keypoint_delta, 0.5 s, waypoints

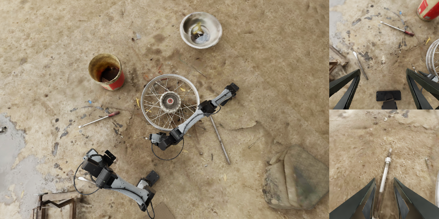R -76 1455 153, -72 69 5, 6 -1 100, 40. L -350 1153 13, -35 87 35, 69 -2 72, 98. Camera 1465, 0 97 25, 100 0 0

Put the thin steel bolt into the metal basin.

R502517498500499503500500494 L500500500
